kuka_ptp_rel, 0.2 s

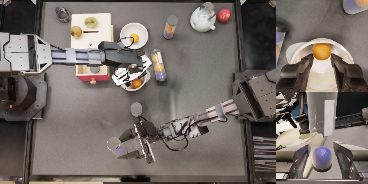R joints 21 29 28 0 -53 17, -208 71 134, -35 93 -7, 90 31 -31, 41. L joints 9 25 4 -1 60 -114, 59 23 35, -3 -2 -100, -57 82 0, 36. Camera -155 9 943, 18 0 -98, 0 -100 0

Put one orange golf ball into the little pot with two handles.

R: PTP_REL {A1 -0.26, A2 5.32, A3 -5.70, A4 -0.23, A5 0.06, A6 -7.73}
R: GRIP(0.0)
L: PTP_REL {A1 0.08, A2 -0.06, A3 0.14, A4 -0.09, A5 -0.17, A6 0.04}
L: GRIP(45.0)
